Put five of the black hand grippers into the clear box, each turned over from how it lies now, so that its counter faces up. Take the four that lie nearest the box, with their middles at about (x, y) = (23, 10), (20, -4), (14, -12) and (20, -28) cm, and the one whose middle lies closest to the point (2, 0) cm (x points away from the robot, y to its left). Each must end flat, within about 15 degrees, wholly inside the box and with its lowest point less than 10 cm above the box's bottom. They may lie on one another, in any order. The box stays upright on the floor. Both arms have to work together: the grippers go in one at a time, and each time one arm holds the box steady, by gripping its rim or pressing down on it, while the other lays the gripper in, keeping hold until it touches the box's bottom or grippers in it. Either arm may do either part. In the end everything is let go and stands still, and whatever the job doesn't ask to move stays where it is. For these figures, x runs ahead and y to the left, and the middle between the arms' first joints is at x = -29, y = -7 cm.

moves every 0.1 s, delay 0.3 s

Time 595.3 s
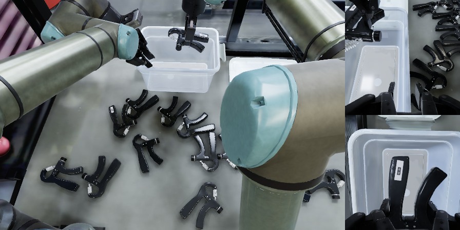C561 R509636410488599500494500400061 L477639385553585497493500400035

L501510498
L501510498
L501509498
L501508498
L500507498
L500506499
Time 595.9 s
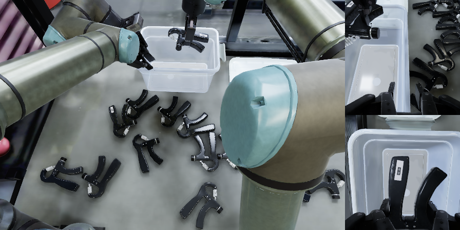C561 R509636410488599500494500400061 L478642384553585497493500400035

L500505500
L501505500
L501506500
L500506500
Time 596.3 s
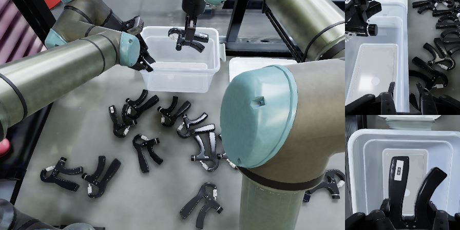C561 R509636410488599500494500400061 L478644384553585497493500400035

L500505500499499500500
L500504500
L500504500
L500504500
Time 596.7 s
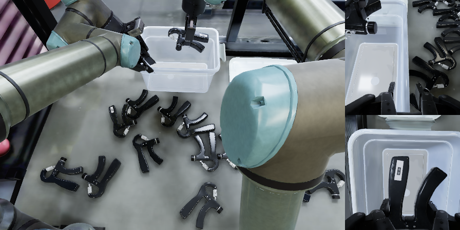C561 R509636410488599500494500400061 L478645384553585497493500400035

L500504500
L500504500
L500504500
L500504499
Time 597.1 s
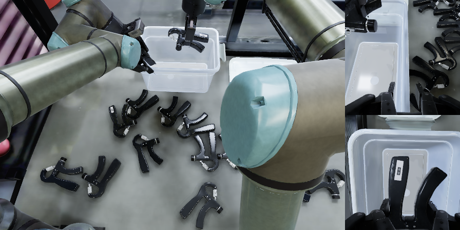C561 R509636410488599500494500400061 L478646384553585496494500400035

L500505499
L500505500
L500504500
L500503500
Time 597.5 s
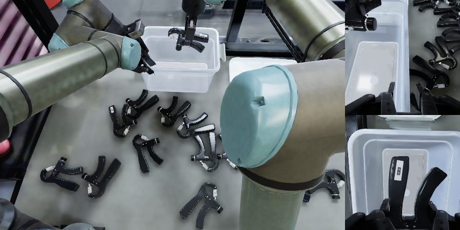C561 R509636410488599500494500400061 L478647384553585496494500400035

hold
hold
hold
L500501500500500499465
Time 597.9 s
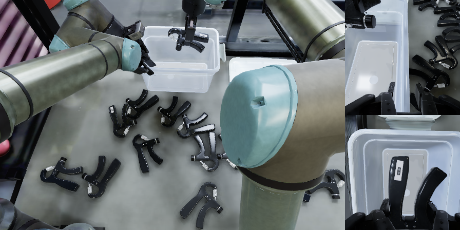C561 R509636410488599500494500400061 L478648384553585496494500400035

L500500500500500499465
L500500500500500499465
L500500500500500500480
L500500500500500500489
L500500500500500500489
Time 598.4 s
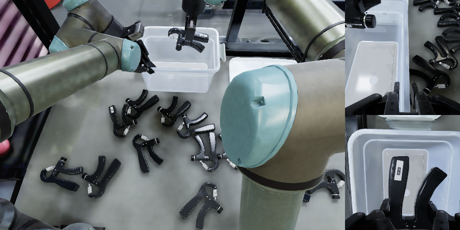C561 R509636410488599500494500400061 L478648384553584496494499400011

R499513502 L500500500500500500489
R495547506500502500490
R491587508499503500490
R489612503499504500490
R491609497499503500490
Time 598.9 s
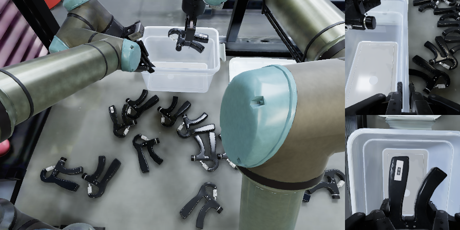C561 R509641411488599501494500400061 L478648384553584496494499400012

R494578493
R498538496
R500509499
hold
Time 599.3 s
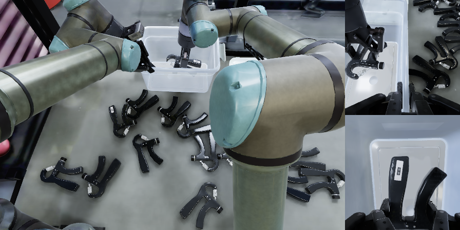C561 R505678411488599500490499401061 L478648384553584496494499400012

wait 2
R500502500
R500503500
R500505500500501499490
R500505500
R500505500
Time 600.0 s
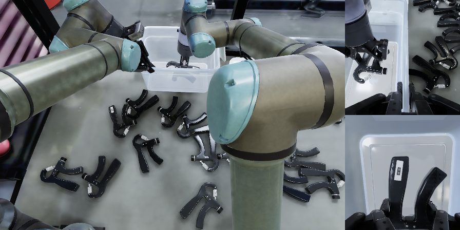C561 R505681410488599500490499401061 L478648384553584496494499400012

R500503500
R500503500
R500503500
R500503500
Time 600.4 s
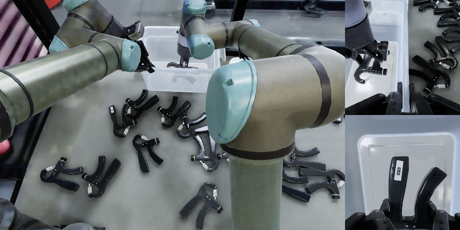C561 R505683411489599500489499401061 L478648384553584496494499400012

R500503500
R500503500
R500504500
R500503500
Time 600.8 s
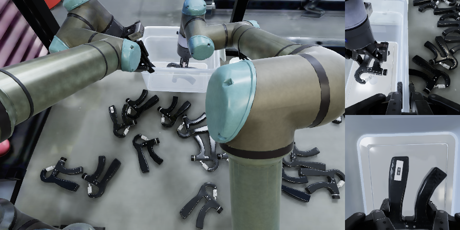C561 R505684410489599500489499401061 L478648384553584496494499400012

R500504500
R500503500
R500504500
R500503499
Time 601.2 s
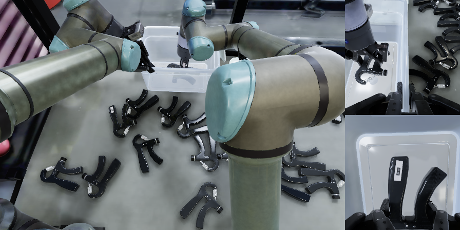C561 R505685411489599500489499401061 L478648384553584496494499400012

R500502499
hold
hold
hold
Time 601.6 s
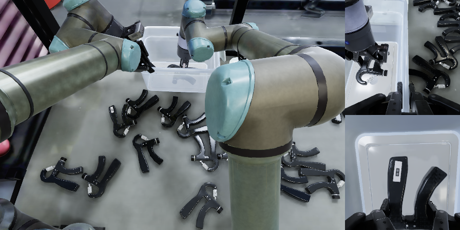C561 R505686410489599500489499401060 L478648384553584496494499400012

R500500500500500500514
R500500500499500501513
R500500500499500501514
R500500500500500501507
hold
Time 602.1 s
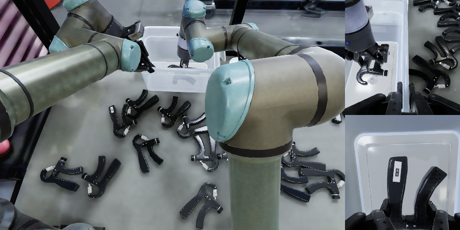C561 R505686410489599500489498401066 L478648384553584496494499400012

hold
R500498501
hold
hold
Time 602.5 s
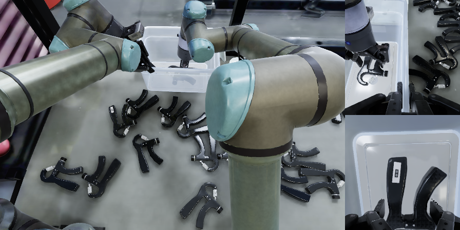C561 R505686410488599500489498401073 L478648384553584496494499400012

hold
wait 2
L500499500500500500524
R500499500 L500499500500500500524
R500493500 L499493498500500500524
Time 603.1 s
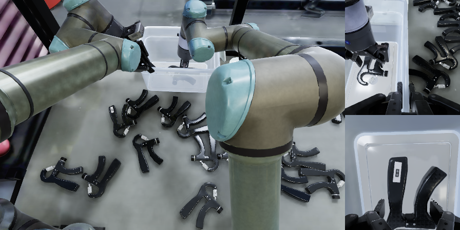C561 R505686410488599500489498401073 L478648384553584496494499400012

R500487500 L500487497501500500515
R500483500 L500482496
R500483500 L500482497
R500483500 L500482497
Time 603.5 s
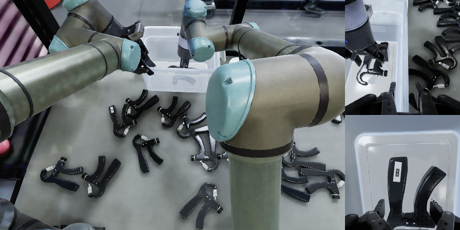C561 R505684410488599500489498401073 L478647383553585496494499400035

R500483500 L500481497
R500483500 L501481496
R500483500 L501481496
R500489500 L501488498
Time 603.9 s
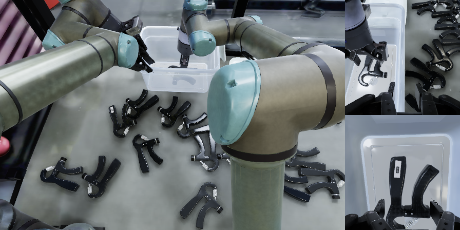C561 R505678410488599500489498401073 L477641382553585497494500400035

R500489501 L500490494
R500488500 L500492490
R500483500 L499489485
R500483500 L499490486
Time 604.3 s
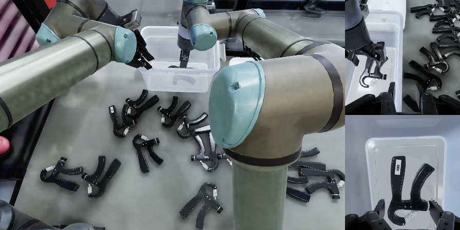C561 R505673410488599500489498401073 L478636381553585497494500400035

R499483500 L499490485
R499483500 L500490486
R500483500 L500490485
R500483500 L499490486
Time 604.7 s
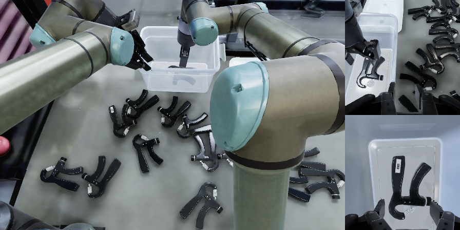C561 R505667411488599500489498401073 L477633376553585497494500400035

R499488500 L499493489
R499494500 L500496495
L501498498
L500499499
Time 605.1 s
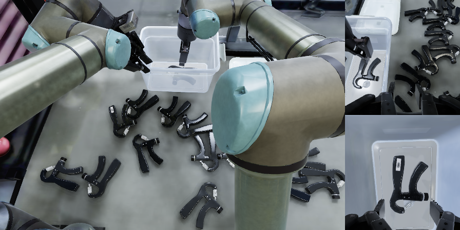C561 R505661411488599500489498401073 L477630371553585497494500400035

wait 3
R519480500500499496500
R553441497500496490500
R569423495501495487500
R547447496501497491500
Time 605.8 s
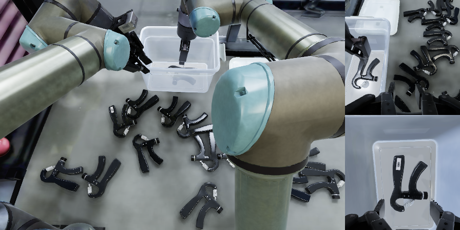C561 R506660410489599499489498401073 L477630371553585497494500400035

R515484498500499497500
hold
hold
R501502500
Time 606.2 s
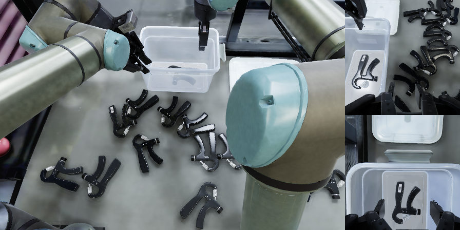C561 R523640409500600500493500400073 L477630370553585497494500400035

R501502500
hold
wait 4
L501501501500501500500
L504505501503504501500
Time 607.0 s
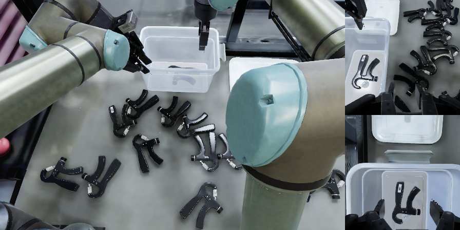C561 R523641409500600500493500400073 L477629370553585497494500400035

L508511502506508502500
L513517502510512503500
L517523502512516503500
L521527501515520504500
L523531501517523505500
L526533501520526506500
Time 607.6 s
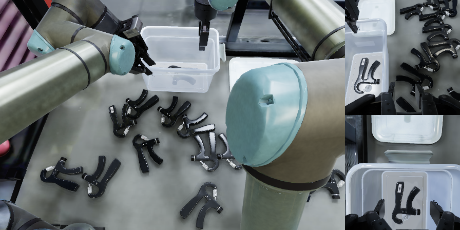C561 R523641409500600500493500400073 L480634371551586499481511402035

L528535500521528506500
L531536498523531507500
L531537496523532507500
L532536494525534508500
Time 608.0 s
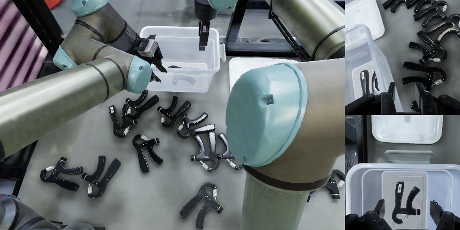C561 R523641409500600500493500400073 L489645372546589505451530418035

L532535492525534508500
L532532490526534509500
L531530488525534510500
L530528486525533510500
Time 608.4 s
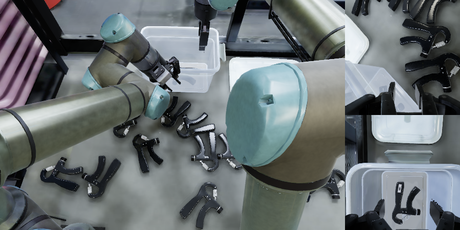C561 R523641409500600500493500400073 L501657370542590515421544457035

L528525485524532510500
L526523484524531509500
L523519484523529510500
L521517483522527509500
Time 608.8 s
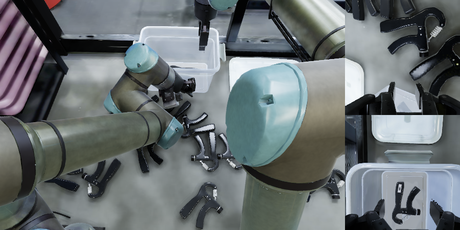C561 R523641409500600500493500400073 L511667365540588526409540508035

L518513484520524509500
L516511484518522508500
L513509486516519508500
L511508487513516507500
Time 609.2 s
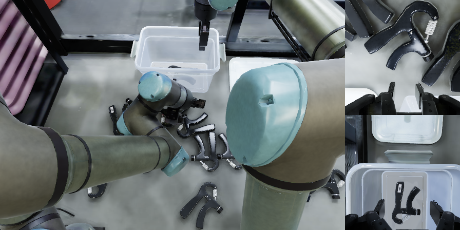C561 R523641409500600500493500400073 L519673359542583536415522548035

L508506490511513506500
L506504492508510504500
L504503495505506502500
L502502498502503501500
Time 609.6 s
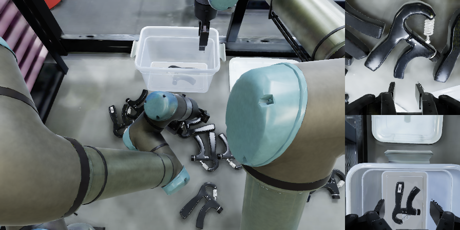C561 R523641409500600500493500400073 L523675355543580542426504567035

L501502499
hold
hold
hold
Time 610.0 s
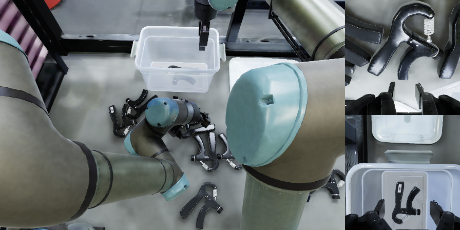C561 R523641409500600500493500400073 L524675354544579543430500572035

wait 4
L501504501
L502508501
L503510501
L503509501
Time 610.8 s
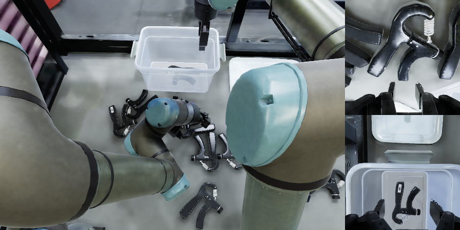C561 R523641409500600500493500400073 L524676354544579543430500572035

L502508501
L502507502
L502506501
L502506501
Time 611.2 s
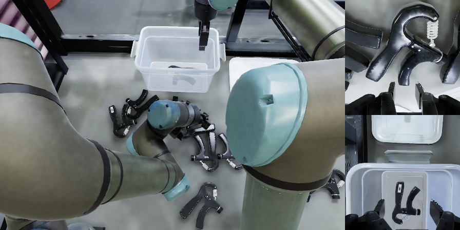C561 R523641409500600500493500400073 L525680354544579543430500572035

L502506501
L502505501
L502504501
L501503501
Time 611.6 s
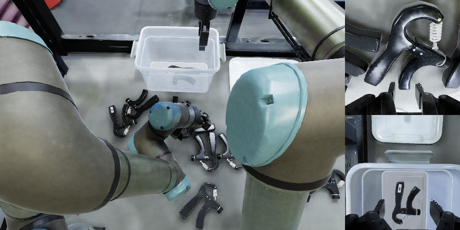C561 R523641409500600500493500400073 L525682354544579543430500572035

L501503501
L501503501
L501503501
L501502501
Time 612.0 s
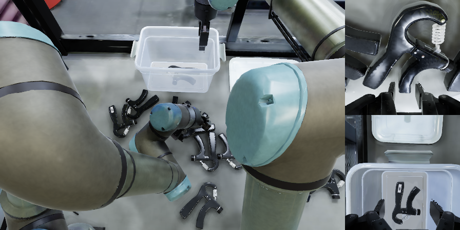C561 R523641409500600500493500400073 L526683354544579543430500572035

L501502501
L501502501
L501502501
L501502501
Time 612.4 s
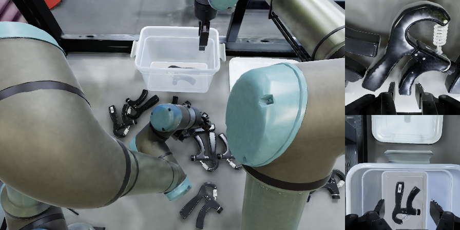C561 R523641409500600500493500400073 L526685354544579543430500572035

L501502500
L501502500
L501502501
L501502501
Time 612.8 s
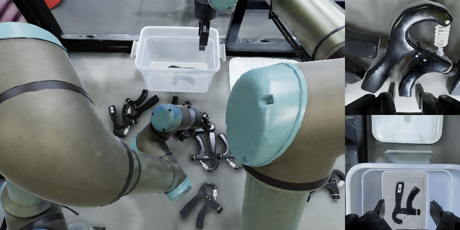C561 R523641409500600500493500400073 L526686355544579543430500572035

L501502501
hold
hold
hold
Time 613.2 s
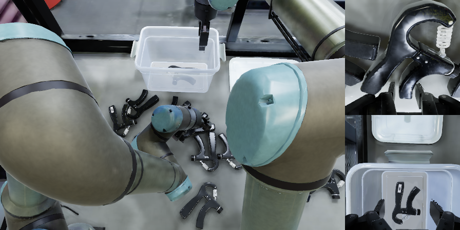C561 R523641409500600500493500400073 L527686355544579543430500572035

hold
L500499501500499500465
L500499500500499500465
L500499500500499500465
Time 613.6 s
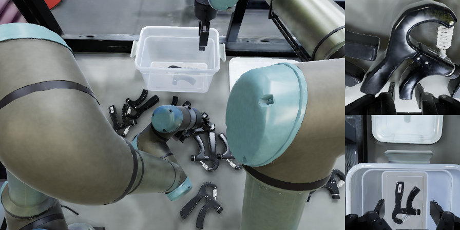C561 R523641409500600500493500400073 L527687355544579543430500572035

L501499500500500500476
L500499500500500500476
L500499500500500500476
hold
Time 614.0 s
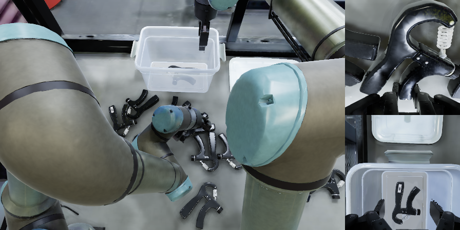C561 R523641409500600500493500400073 L527686355543579543430500571025

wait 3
L500494500
L500488500
L500484499
L500484499
L500484499
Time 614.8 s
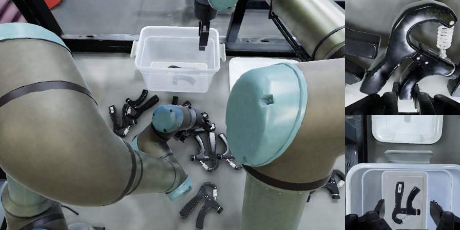C561 R523641409500600500493500400073 L527684355543579543430500571025

L500483500
L500488500
L500494500
hold
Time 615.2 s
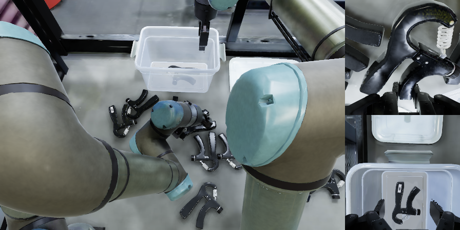C561 R523641409500600500493500400073 L527679354543579543429500571025

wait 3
L500499500498498498490
L500498499496497496490
L500496498493494494490
L500495498491493493490
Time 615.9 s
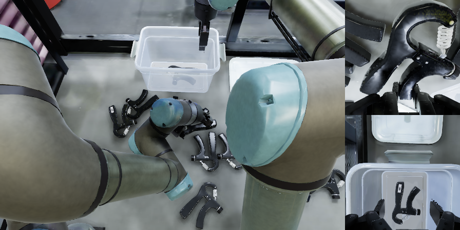C561 R523641409500600500493500400073 L527677354543579543429500571025

L499494497489490491490
L498492497487489490490
L498491496485487488490
L497489495483487488490
